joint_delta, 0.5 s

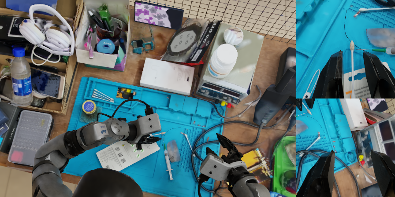R joints 17 -62 -21 -35 14 6 42, 251 -174 137, 64 56 -53, 74 -25 63, 45. L joints -39 33 -35 -23 -42 67 -9, 256 -25 19, 27 -67 -69, -88 -47 10, 25. Camera 76 -48 1021, 26 8 -96, 28 -96 0

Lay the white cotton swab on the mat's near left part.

R510507560466400460457499 L496498495502503503500475
